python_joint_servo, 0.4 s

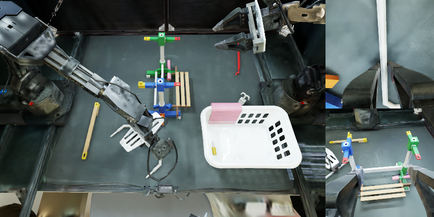R joints -14 -47 52 31 16 -34, 44 -145 300, 7 94 -33, 100 -7 2, 59. L joints -22 25 9 0 55 23, -154 79 13, 0 -1 -100, -69 72 -1, 9. Camera -399 -5 674, 50 2 -87, 1 -100 -2
right.servo_j([-0.246, -0.812, 0.904, 0.546, 0.275, -0.592])
right.gripper.move(0.059)
left.servo_j([-0.378, 0.444, 0.165, 0.004, 0.952, 0.400])
left.gripper.move(0.009)

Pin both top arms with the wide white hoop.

right.gripper.move(0.060)
left.servo_j([-0.381, 0.398, 0.144, 0.008, 1.013, 0.392])
left.gripper.move(0.000)
